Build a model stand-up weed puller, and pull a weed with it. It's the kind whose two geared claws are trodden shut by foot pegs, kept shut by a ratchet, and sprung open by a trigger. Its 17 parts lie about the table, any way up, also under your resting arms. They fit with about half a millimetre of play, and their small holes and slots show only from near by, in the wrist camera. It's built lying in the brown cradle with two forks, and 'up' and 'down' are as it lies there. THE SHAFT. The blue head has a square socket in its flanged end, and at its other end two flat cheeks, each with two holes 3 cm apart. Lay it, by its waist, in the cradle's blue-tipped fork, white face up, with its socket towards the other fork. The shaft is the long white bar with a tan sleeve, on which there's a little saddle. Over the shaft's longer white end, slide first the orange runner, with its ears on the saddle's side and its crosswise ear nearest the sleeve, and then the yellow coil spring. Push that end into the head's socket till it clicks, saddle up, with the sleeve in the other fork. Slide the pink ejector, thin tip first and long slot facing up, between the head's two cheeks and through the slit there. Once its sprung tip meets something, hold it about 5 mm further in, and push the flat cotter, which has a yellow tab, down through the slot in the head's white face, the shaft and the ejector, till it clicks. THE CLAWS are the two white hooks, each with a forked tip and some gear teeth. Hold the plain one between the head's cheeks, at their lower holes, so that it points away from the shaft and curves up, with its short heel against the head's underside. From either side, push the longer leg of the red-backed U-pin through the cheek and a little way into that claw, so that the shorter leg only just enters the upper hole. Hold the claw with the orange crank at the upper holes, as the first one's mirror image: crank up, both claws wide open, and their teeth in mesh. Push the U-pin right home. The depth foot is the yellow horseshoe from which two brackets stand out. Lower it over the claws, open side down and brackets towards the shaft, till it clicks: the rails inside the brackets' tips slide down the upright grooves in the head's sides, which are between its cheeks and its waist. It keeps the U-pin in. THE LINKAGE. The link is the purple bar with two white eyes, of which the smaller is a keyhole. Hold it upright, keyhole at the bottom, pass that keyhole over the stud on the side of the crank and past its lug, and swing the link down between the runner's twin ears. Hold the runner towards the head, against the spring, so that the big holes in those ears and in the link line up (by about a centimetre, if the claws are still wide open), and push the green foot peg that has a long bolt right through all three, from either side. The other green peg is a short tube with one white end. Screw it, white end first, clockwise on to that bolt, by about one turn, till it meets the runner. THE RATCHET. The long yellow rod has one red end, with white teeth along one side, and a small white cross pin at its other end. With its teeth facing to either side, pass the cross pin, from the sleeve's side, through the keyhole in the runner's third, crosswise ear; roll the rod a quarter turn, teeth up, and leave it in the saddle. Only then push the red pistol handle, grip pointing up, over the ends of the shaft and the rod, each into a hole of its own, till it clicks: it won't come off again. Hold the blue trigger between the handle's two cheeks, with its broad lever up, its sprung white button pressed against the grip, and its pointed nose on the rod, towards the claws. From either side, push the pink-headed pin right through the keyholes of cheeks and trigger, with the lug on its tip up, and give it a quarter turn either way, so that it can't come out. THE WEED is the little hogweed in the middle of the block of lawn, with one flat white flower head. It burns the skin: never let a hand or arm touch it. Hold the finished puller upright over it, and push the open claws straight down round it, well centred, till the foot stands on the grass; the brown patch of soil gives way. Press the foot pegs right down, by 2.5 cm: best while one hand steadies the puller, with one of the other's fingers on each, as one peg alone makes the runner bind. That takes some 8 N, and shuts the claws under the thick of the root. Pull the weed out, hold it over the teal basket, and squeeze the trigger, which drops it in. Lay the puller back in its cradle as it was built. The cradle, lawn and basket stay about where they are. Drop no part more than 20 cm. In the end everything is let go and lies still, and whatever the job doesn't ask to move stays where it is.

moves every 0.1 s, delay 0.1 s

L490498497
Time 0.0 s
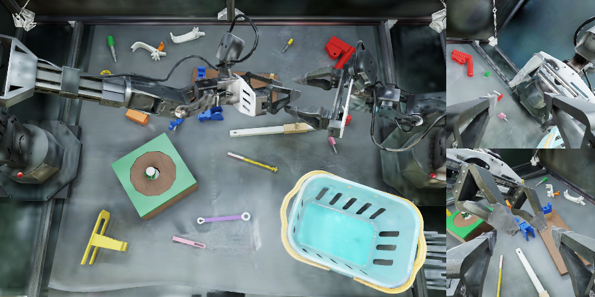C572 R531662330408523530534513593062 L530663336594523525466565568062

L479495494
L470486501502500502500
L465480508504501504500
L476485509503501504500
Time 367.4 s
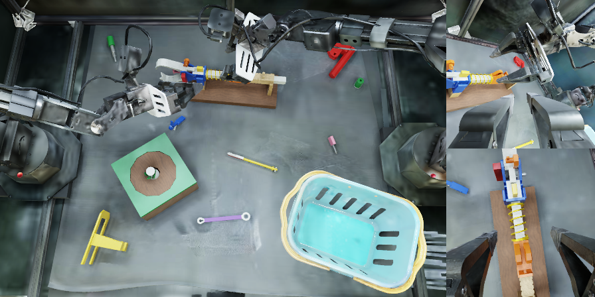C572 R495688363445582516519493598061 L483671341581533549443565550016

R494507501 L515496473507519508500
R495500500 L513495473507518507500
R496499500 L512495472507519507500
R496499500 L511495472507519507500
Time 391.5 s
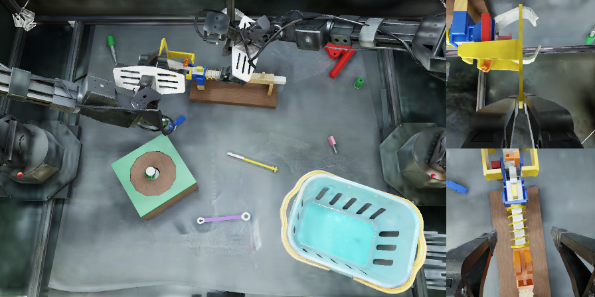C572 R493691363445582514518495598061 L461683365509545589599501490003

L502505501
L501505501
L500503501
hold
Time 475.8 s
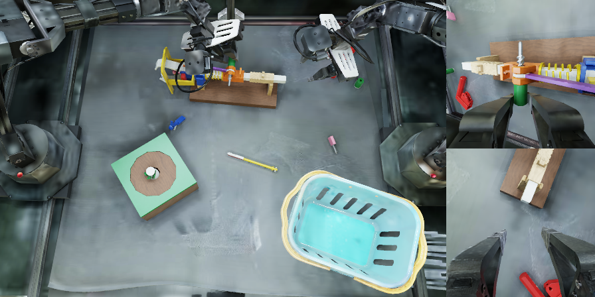C572 R545689358451587499468483593039 L502697367547588492587453487016

R538505506502496486500
R540505507502497485500
R539503508503497486500
R540502508502498486500
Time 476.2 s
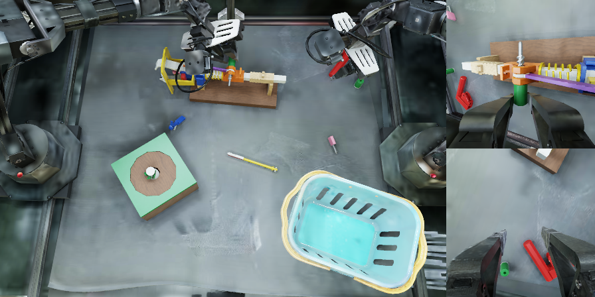C572 R558690360467595499459487590039 L502697367547588492587453487016

R542501508502498485500
R542501508502499485500
R542504508502499484500
R539507508502500485500
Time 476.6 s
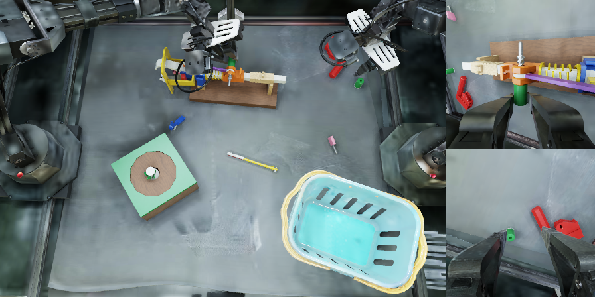C572 R572691362485599501454492589039 L502697367547588492587453487016

R535509506502500487500
R526508504501500491500
R515513501500501495500
R508516500
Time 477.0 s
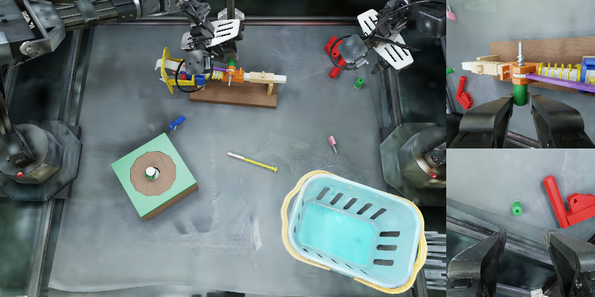C572 R582693364498600504453495588039 L502697367547588492587453487016

R504517500
R503516500
R503515500
R503514500
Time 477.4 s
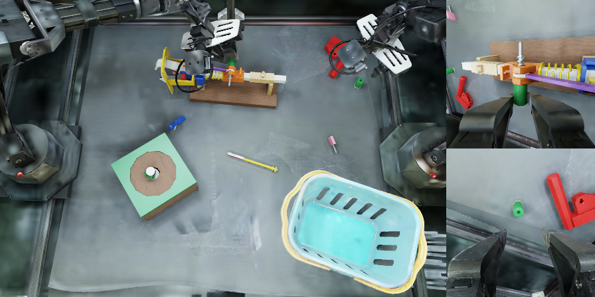C572 R582697364498600505453495588039 L502697367547588492587453487016

R503514499
R503513499
R503512500
R503509499
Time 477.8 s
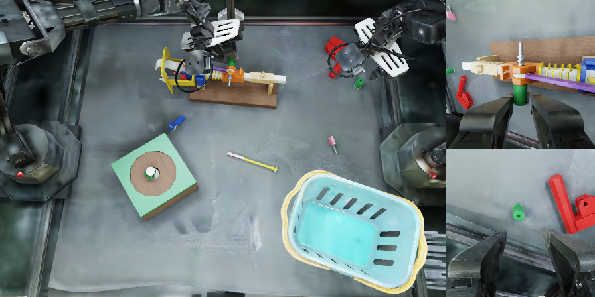C572 R583700364498600505453495588039 L502697367547588492587453487016

R503506499
R503505499
R503505499
R502504499
R502504499
R502504499
R502504499
R502504499
R502504500
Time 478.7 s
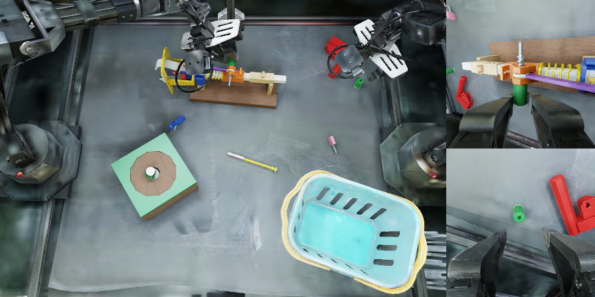C572 R583702364499600504453496588039 L502697367547588492587453487016

R502502500
hold
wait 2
R500510498500496499500 L500501500
R500519497500493499500 L499502500
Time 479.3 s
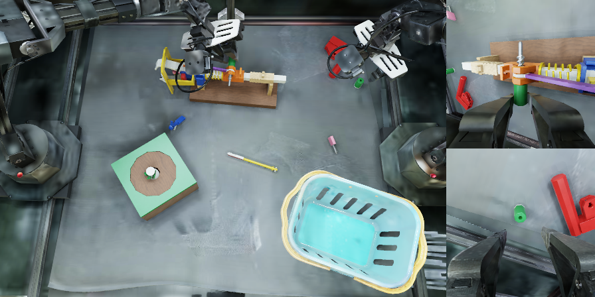C572 R583703364499600504453496588039 L502697367547588492587453487016

R499516497500494500500
R498515497500495500500 L499502500
R498514497500495500500 L500502499
R497512497500495500500 L500503499
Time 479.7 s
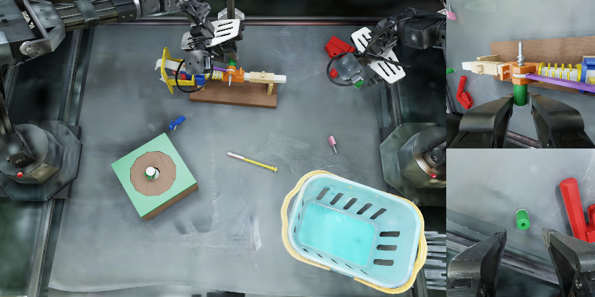C572 R584708363499600504449497586039 L502696367547588492587452487016

R497510498500496500500 L499503499
R497510498500497500500 L499503500
R498509498 L499503499
R498509498 L499503499
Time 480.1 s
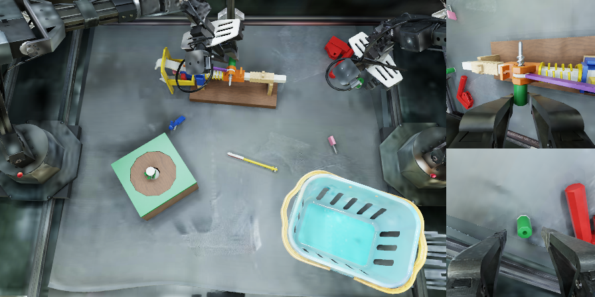C572 R584712363499600504447497585039 L502696367547588492587452487016

R498509498 L499503499
R498509498 L499503499
R498506499 L499503499
R497503499 L499503499
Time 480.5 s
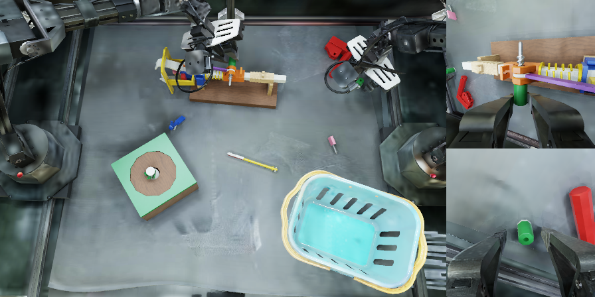C572 R584715363499600504447496585039 L502696367547588492587452487016

R497501498 L499503499
R498501498 L499503499
R497501498 L499503499
R497501498 L499503499
R498501498 L499503499
R498500498 L499503499
R498500498 L498503500
R498501498 L498503500
R498501498 L499502499
R498500498 L500502499
R498500498 L499502499
R498500498 L499502499
R498500498 L499502499
R498500498 L499502499
R498500498 L499502499
L499502499
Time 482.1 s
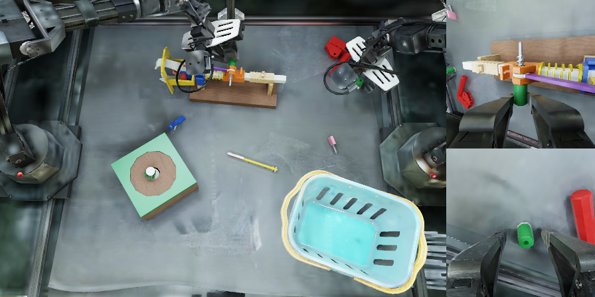C572 R583715363499600504446497584039 L502696367547588493587452487016

L499502500
L499502500
L499502500
L499502500
L499502500
L500502499
L500502499
hold
R501500501500500500487 L499502500
R501500501500500500487 L499502500
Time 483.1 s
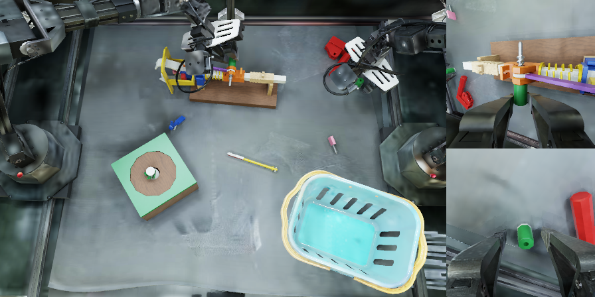C572 R583715363499600504445497584037 L502697367547588493587452487016

R500500501500500500466
R501500500500500500473
R501500500500500500485
R500500501500500500485
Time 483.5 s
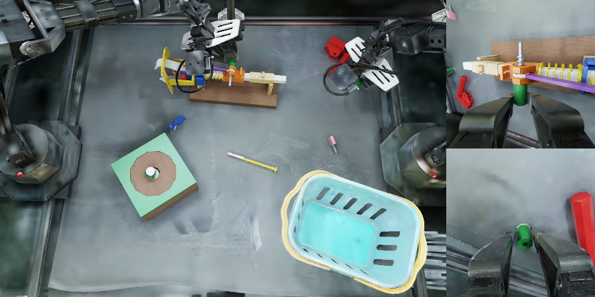C572 R583715363499600504445497583016 L502697367547588492587452487016

R501500501500501500485
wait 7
R500486501 L500501500
R500472501 L501501499
R487466498502499504490
R475468496504498509490 L502500500
R472475495504498509490
